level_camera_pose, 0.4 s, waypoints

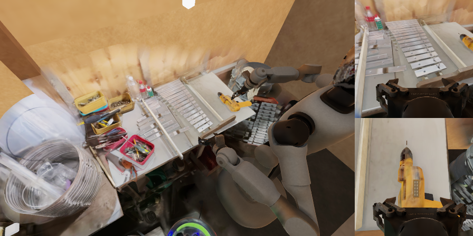R 465 967 889, -15 96 25, 88 1 47, 102. L 179 923 523, -19 60 78, 97 -2 25, 102. Camera 1079, -1 81 58, 100 1 0
R616742472485596525588501547102 L545731381481560578597498525102

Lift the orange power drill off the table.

R614743473488596524589500546102
